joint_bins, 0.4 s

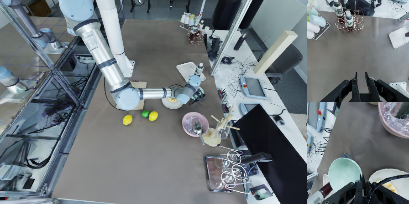R joints 64 -61 63 -40 135 107, 695 -427 108, 17 32 -93, -78 -54 -33, 2. L joints -88 -104 -117 -53 -143 -5, 504 592 392, -1 -12 -99, 1 -99 12, 28. Camera 411 -1134 1001, -3 57 -82, 100 6 1

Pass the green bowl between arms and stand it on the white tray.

122 125 168 87 125 97 0 128 128 128 128 128 128 81
